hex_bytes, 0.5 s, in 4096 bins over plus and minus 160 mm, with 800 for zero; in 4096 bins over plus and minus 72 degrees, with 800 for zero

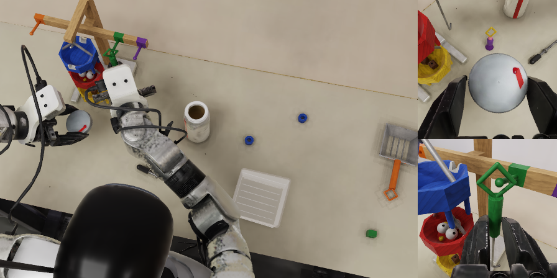R -174 834 454, -32 21 93, 95 -1 33, 11. L -244 869 356, 68 67 30, 41 -1 -91, 50. Camera 992, 0 94 35, 100 0 0

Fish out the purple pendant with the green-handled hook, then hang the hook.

7DA84A871800800800FFF800800800800800800E75
